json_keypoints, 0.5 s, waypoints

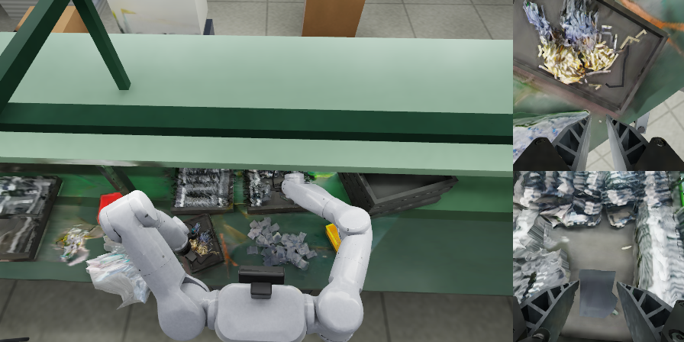R 589 -86 82, 43 11 -90, 12 -99 -7, 38. L 247 317 104, 0 1 -100, -63 -78 0, 15. Camera -103 -2 1382, 52 3 -86, 4 -100 -1
{"right": {"points": [537.8, -99.3, 189.7, 585.7, -56.9, 84.1, 592.7, -114.5, 80.2]}, "left": {"points": [247.3, 316.2, 224.4, 235.9, 303.2, 104.3, 258.2, 330.7, 104.4]}}

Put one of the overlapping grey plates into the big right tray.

{"right": {"points": [549.7, -94.5, 160.4, 598.5, -62.6, 53.8, 603.1, -99.5, 51.4]}, "left": {"points": [247.4, 316.1, 224.3, 235.9, 302.9, 104.2, 258.7, 331.0, 104.4]}}
